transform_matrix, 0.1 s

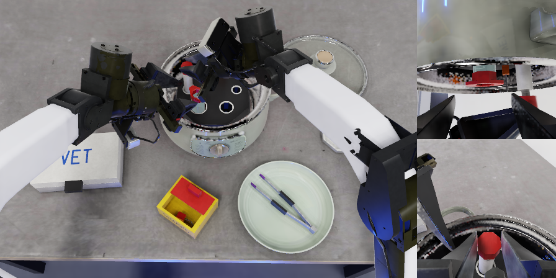R 471 70 173, 32 81 -49, 94 -35 4, 23. L 408 71 164, 49 -66 -57, 81 59 1, 55. Camera -1 5 754, 47 2 -88, 4 -100 0
right matrix: 0.140 0.936 0.324 0.471 0.471 -0.351 0.810 0.070 0.871 0.039 -0.489 0.173; gripper: 0.023
left matrix: -0.328 0.809 0.488 0.408 0.469 0.588 -0.659 0.071 -0.820 0.013 -0.572 0.164; gripper: 0.055

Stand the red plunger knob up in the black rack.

right matrix: 0.139 0.935 0.327 0.472 0.480 -0.352 0.803 0.070 0.866 0.046 -0.498 0.155; gripper: 0.011
left matrix: -0.205 0.863 0.463 0.397 0.596 0.485 -0.640 0.076 -0.777 0.145 -0.613 0.173; gripper: 0.056
